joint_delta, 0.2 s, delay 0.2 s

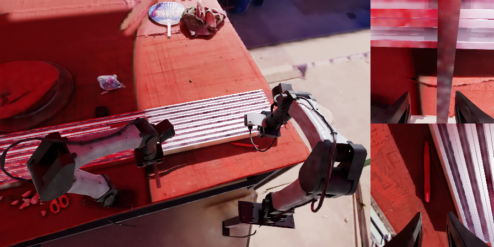R joints 1 94 74 -67 -9 -88, 300 -276 125, 4 15 -99, 100 0 4, 29. L joints -46 81 51 -64 1 -65, 142 162 77, -6 4 -100, 34 -94 -6, 48. Camera -104 15 839, 50 3 -87, 10 -100 2

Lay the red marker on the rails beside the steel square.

R504523457542505519499 L507447573409495502501
